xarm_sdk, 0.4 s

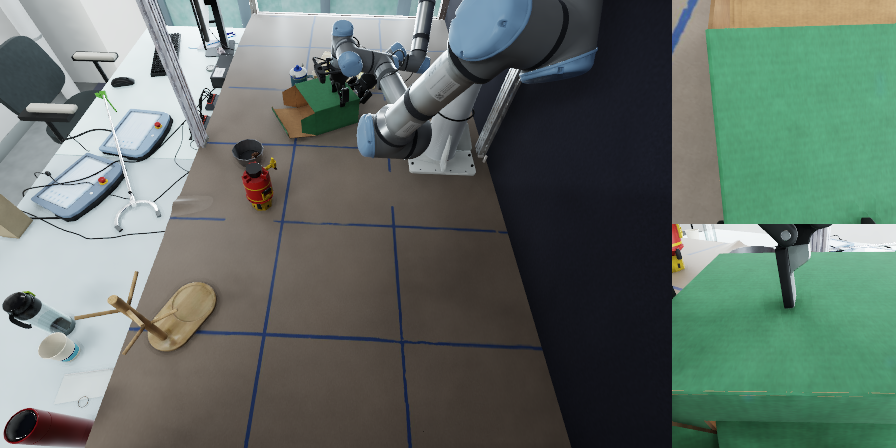R 382 -259 47, 72 39 -58, 47 -88 0, 87. L 418 -168 118, 4 -12 -99, 39 -91 13, 88. Camera 397 1103 1008, 1 -57 -82, -100 -3 1
right.set_servo_cartesian([381.8, -258.8, 46.8, -179.9, -54.8, 28.0])
right.set_gripper_position(847)
left.set_servo_cartesian([417.8, -168.2, 118.3, 172.6, 0.9, 23.3])
left.set_gripper_position(850)

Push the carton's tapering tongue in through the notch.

right.set_servo_cartesian([300.7, -301.7, 51.2, -179.8, -50.5, 27.9])
right.set_gripper_position(850)
left.set_servo_cartesian([413.9, -165.3, 113.5, 173.2, 1.1, 23.3])
left.set_gripper_position(848)
